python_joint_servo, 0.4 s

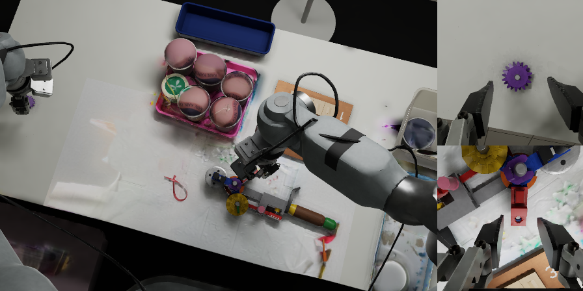R joints -6 76 -67 68 -15 -5 -65, 383 24 77, -12 9 -99, 60 80 0, 37. L joints 7 -39 75 -41 -16 8 43, 413 610 42, -1 20 -98, -95 -31 -5, 54. Camera 142 42 1317, 22 6 -97, 26 -97 0
right.servo_j([-0.108, 1.321, -1.164, 1.188, -0.262, -0.079, -1.127])
right.gripper.move(0.037)
left.servo_j([0.128, -0.679, 1.314, -0.711, -0.278, 0.135, 0.750])
left.gripper.move(0.054)

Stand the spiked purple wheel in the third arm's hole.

right.servo_j([-0.130, 1.342, -1.175, 1.146, -0.273, -0.067, -1.102])
left.servo_j([0.163, -0.735, 1.308, -0.603, -0.292, 0.088, 0.750])
left.gripper.move(0.055)
